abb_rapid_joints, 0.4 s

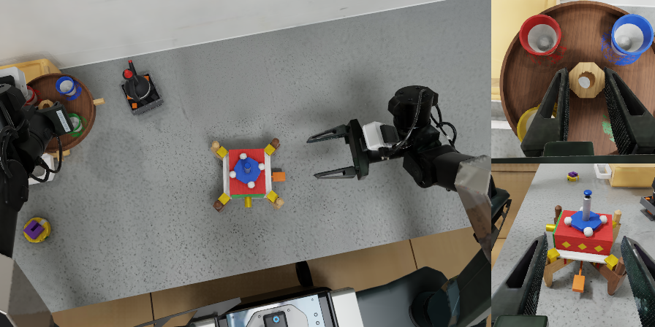R joints 5 109 -48 -28 81 -39, 331 -136 190, 3 99 -10, 100 -3 0, 59. L joints -1 115 -102 27 3 -2, 513 333 211, 69 4 -72, 5 -100 0, 27. Camera 199 27 902, 20 -4 -98, -20 -98 0
T_ROB_R: MoveAbsJ [5.3,109.2,-48.1,-28.2,80.6,-38.9], vmax, fine, tool0;
T_ROB_R: g_MoveTo 59.0;
T_ROB_L: MoveAbsJ [-1.1,115.3,-101.6,27.3,2.7,-2.3], vmax, fine, tool0;
T_ROB_L: g_MoveTo 27.0;

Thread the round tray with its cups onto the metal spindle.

T_ROB_R: MoveAbsJ [5.3,109.5,-48.3,-27.7,80.6,-39.0], vmax, fine, tool0;
T_ROB_R: g_MoveTo 59.8;
T_ROB_L: MoveAbsJ [-7.1,109.6,-98.1,28.7,0.9,0.4], vmax, fine, tool0;
T_ROB_L: g_MoveTo 0.0;
